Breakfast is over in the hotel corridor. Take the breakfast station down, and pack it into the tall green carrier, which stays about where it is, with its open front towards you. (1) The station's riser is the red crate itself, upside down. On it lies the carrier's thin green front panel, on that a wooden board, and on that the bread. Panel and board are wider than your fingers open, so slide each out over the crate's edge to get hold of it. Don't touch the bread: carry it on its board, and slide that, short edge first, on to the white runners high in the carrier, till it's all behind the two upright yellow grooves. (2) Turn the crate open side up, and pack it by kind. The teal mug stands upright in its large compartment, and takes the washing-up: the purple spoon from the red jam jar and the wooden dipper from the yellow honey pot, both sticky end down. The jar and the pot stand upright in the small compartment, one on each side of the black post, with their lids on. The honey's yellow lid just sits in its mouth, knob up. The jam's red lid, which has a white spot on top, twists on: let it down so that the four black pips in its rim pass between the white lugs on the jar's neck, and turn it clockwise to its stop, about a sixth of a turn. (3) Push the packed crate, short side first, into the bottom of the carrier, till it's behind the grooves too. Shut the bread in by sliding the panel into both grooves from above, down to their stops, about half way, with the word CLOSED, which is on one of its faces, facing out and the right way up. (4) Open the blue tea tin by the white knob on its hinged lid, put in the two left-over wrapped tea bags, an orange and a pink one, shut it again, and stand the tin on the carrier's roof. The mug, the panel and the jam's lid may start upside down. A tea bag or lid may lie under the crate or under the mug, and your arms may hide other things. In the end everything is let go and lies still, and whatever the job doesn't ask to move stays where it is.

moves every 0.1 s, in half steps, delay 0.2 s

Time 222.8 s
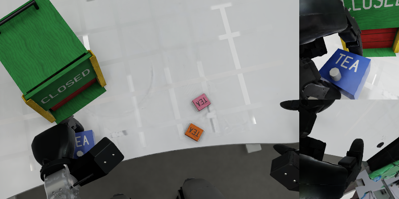C576 R564692280443574536513465593069e585672207 L464713277530595504514500401057e441673219

L598514529498582502490
L599520535498582500490
L597526537498580502490
L590536540496572501490
L582546540496566501490
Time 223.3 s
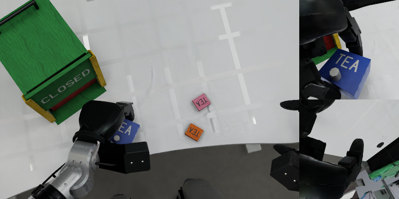C576 R564692280443574536513465593069e585672207 L485715284527596487453501412057e445673233

L544554525496540501490
L516556513498520500490
L497544506
L499530506
L500512508502498498522
